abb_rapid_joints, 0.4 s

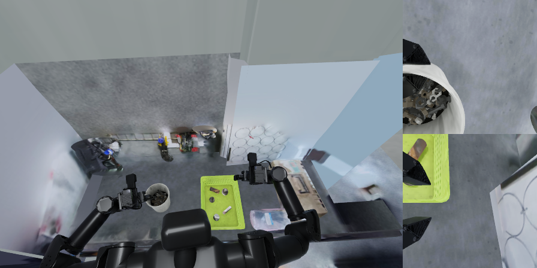R joints -24 -58 8 -99 -133 70 -63, 453 -320 119, 35 21 -91, -5 -97 -24, 49. L joints -7 67 -10 -127 138 40 72, 379 259 103, 34 -14 -93, 15 -97 19, 11. Camera -65 -62 1188, 65 -3 -76, -7 -100 -2
T_ROB_R: MoveAbsJ [-23.6,-57.8,8.5,-99.1,-133.3,69.9,-62.9], vmax, fine, tool0;
T_ROB_R: g_MoveTo 49.0;
T_ROB_L: MoveAbsJ [-7.0,66.7,-9.7,-126.6,137.7,40.4,72.0], vmax, fine, tool0;
T_ROB_L: g_MoveTo 10.8;

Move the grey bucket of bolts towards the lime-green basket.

T_ROB_R: g_MoveTo 48.2;
T_ROB_L: MoveAbsJ [-7.0,66.8,-9.2,-127.0,137.9,40.3,71.7], vmax, fine, tool0;
T_ROB_L: g_MoveTo 0.0;
